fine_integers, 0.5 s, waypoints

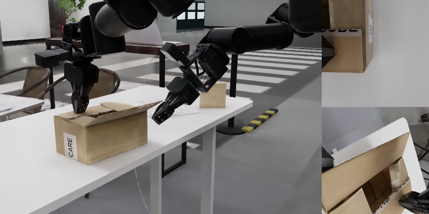R 308 198 96, 34 65 -68, 89 -46 0, 0. L 486 320 120, 16 -1 -99, 99 -6 16, 0. Camera -291 961 373, 59 -77 -25, -79 -61 0
30776,19844,9646,-21868,-13208,-9451,0,48604,31999,11992,21984,20687,1588,0

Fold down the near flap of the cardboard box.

36604,20589,15099,-21797,-13036,-9684,0,48599,31996,11988,22046,20659,1615,0
